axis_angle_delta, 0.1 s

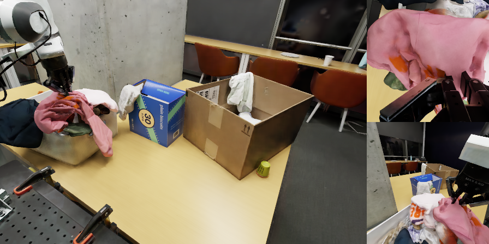R 529 262 279, 17 6 -98, 90 39 18, 16. Camera 169 -445 612, 73 43 -52, 54 -84 7

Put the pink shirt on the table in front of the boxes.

position: 0.5 -4.4 6.8; rotation: 0.39 0.37 0.84 1.1; gripper: 0.0
